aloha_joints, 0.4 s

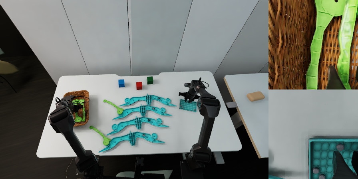R joints -14 129 -92 -1 55 7, 430 -391 34, 0 0 -100, -30 -95 0, 21. L joints 29 123 -74 -14 33 27, 392 489 41, 22 2 -97, 18 -98 3, 31. Camera -147 49 1095, 56 -2 -83, -6 -100 -2
[0.497, 2.148, -1.286, -0.241, 0.572, 0.472, 0.31, -0.237, 2.254, -1.612, -0.022, 0.964, 0.122, 0.21]

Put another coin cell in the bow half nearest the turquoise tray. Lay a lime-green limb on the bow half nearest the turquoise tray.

[0.492, 2.182, -1.293, -0.250, 0.538, 0.482, 0.32, -0.231, 2.297, -1.624, -0.031, 0.935, 0.121, 0.21]
